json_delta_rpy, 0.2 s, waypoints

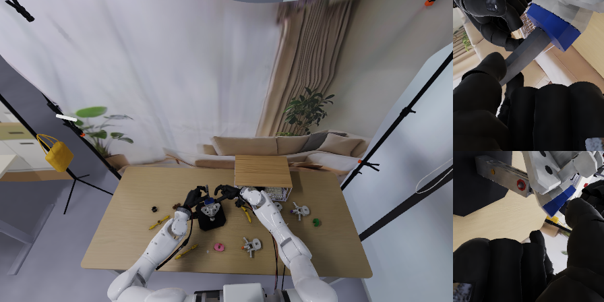R 560 66 183, -33 93 -15, -88 -24 42, 44, tips -8 -117 211, 5 -170 205, -20 -127 106, -7 -125 94, 13 -116 90. L 558 128 241, 25 -97 2, 96 24 -13, 14, tips -10 141 204, 5 157 195, -19 130 105, -5 128 94, 12 123 87. Camera -52 61 1270, 67 -4 -74, -5 -100 1

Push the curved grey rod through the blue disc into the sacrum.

{"right": {"position": {"x": -0.4, "y": 0.6, "z": 0.6}, "rotation": {"roll": -0.2, "pitch": -0.2, "yaw": 0.0}, "grip": 0.49, "thumb": {"thumb_x": 0.3, "thumb_y": -0.2, "thumb_z": -0.1}, "index": {"index_x": 0.2, "index_y": 0.4, "index_z": -0.2}}, "left": {"position": {"x": 0.4, "y": 0.1, "z": -0.7}, "rotation": {"roll": 0.0, "pitch": 0.5, "yaw": 0.4}, "grip": 0.24, "thumb": {"thumb_x": -0.7, "thumb_y": 0.0, "thumb_z": 0.1}, "index": {"index_x": -0.4, "index_y": 1.0, "index_z": 0.7}}}
